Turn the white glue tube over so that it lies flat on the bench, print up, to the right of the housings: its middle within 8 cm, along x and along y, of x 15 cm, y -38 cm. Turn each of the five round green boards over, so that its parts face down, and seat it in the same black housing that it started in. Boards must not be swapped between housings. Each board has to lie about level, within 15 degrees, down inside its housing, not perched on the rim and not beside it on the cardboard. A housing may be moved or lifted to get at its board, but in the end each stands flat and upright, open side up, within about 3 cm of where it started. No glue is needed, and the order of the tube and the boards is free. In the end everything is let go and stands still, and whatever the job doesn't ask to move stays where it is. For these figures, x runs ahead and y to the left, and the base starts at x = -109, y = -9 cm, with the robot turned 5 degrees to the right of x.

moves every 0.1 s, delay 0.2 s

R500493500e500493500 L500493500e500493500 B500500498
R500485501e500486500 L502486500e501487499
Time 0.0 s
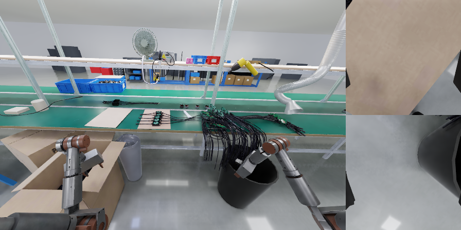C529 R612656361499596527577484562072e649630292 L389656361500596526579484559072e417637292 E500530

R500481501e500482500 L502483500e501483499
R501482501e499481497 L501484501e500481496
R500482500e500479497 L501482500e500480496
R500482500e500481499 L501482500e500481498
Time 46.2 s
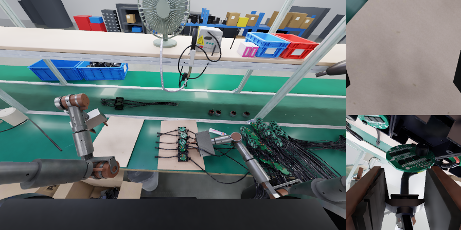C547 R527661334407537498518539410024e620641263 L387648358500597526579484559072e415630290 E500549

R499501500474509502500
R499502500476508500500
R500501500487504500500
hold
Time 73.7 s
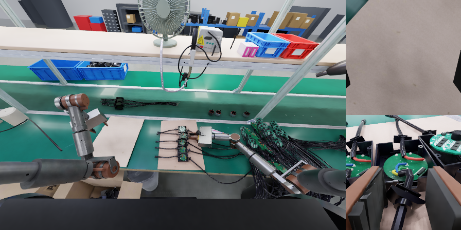C547 R535670359408531523525501597026e636634274 L387648358500597526579484559072e415630290 E500549

hold
hold
R500500500500500500514
R500500500500500500507
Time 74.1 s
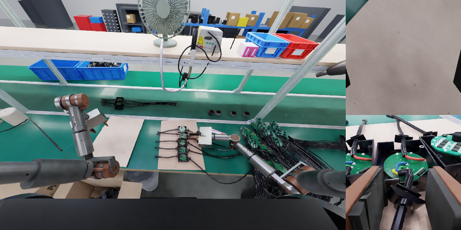C547 R535670359408530523524500597026e635634273 L387648358500597526579484559072e415630290 E500549

hold
hold
hold
hold
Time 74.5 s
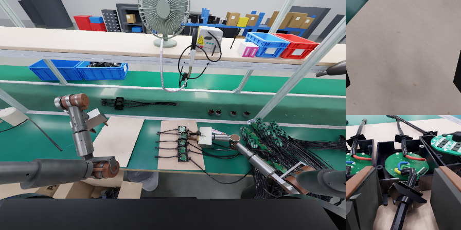C547 R535670359408530523524500597033e635634273 L387648358500597526579484559072e415630290 E500549

hold
R501494499
R502489498
R503487499500499499500
R504485499
R506488503500499498500
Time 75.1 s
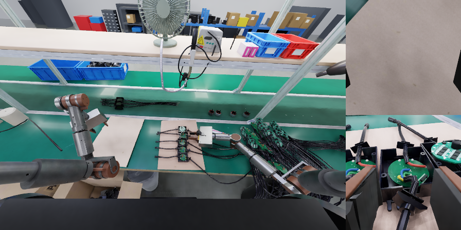C547 R535667358408531523524501597033e637634274 L387648358500597526579484559072e415630290 E500549

R506491505500498497500
R508493519500497495500
R510495532499496494500
R506496529499497496500
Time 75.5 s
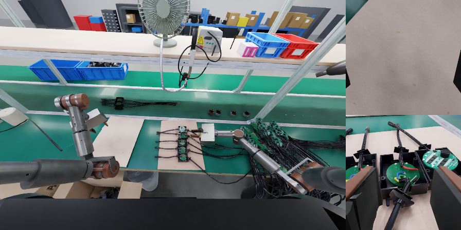C547 R538663361408536519520501598033e640630279 L387648358500597526579484559072e415630290 E500549

R501497522
R498504513500499499500
R495508508
R494509505
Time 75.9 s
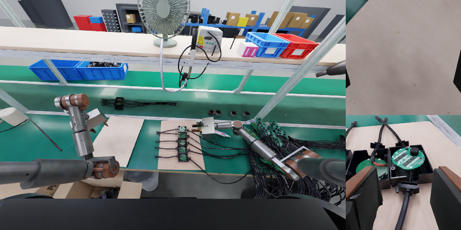C547 R540663371410539516518501598033e638627289 L387648358500597526579484559072e415630290 E500549

R493509502
R496505501
hold
hold
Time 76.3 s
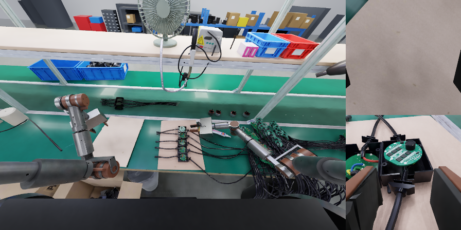C547 R538666373410540516518501598033e634627291 L387648358500597526579484559072e415630290 E500549

hold
R497501500501500503500
R493503500501500506500
R491505500501500506500
R490506500501500506500
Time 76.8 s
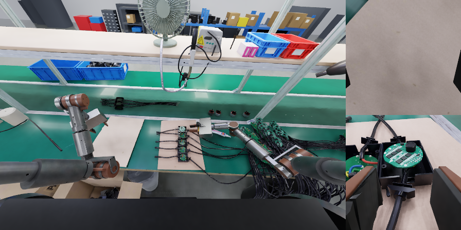C547 R537667373408537516517500599033e632628291 L387648358500597526579484559072e415630290 E500549

R492506500500500504500
R493506500
R495505500
R497504499
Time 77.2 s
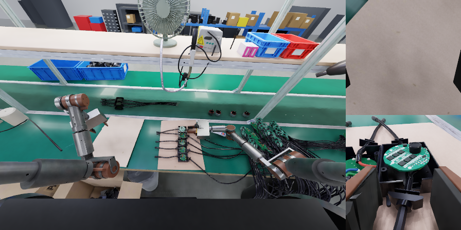C547 R533670373406530516517500599033e626630290 L387648358500597526579484559072e415630290 E500549

R498503500500500500494
R499501500500500500494
R500500500500500500488
R500499500500500500488
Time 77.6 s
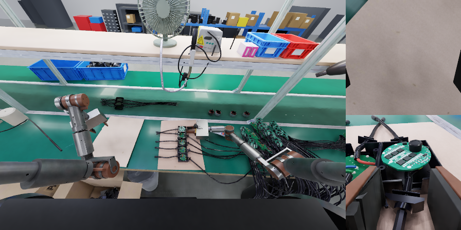C547 R532671373406530516517500599028e625630290 L387648358500597526579484559072e415630290 E500549

R500500500500500500488
R500500500499500500494
R500499500500500500494
R500500500500500500494
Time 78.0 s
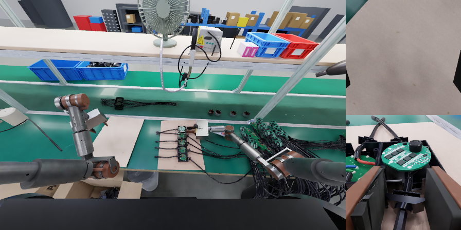C547 R532671373406530516517500599024e625630290 L387648358500597526579484559072e415630290 E500549

R500500500500500500504
hold
hold
R499494501497500498500
